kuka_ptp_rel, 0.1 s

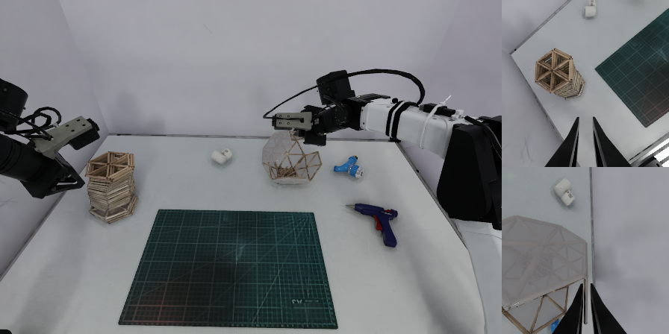R joints 24 132 118 -27 -7 -71, 569 -127 161, 63 41 -66, 73 -2 68, 10. L joints -2 69 65 -56 11 35, 292 357 213, 49 -20 -85, -61 -78 -16, 18. Camera -86 4 589, 76 0 -65, 2 -100 2

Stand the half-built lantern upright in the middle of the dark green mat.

R: PTP_REL {A1 0.00, A2 0.00, A3 -0.04, A4 -0.05, A5 0.00, A6 0.03}
R: GRIP(8.8)
L: GRIP(19.3)
